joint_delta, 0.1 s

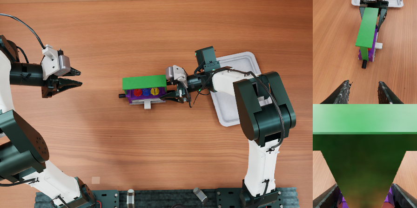R joints 16 125 67 -8 -64 -58, 357 6 44, -6 91 -40, 100 3 -8, 48. L joints 23 108 94 -93 53 111, 330 249 217, 16 -80 -58, -98 -20 0, 27. Camera 17 19 892, 33 1 -95, -2 -100 -2

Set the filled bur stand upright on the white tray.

R492445529501492490455 L500500500500500500499
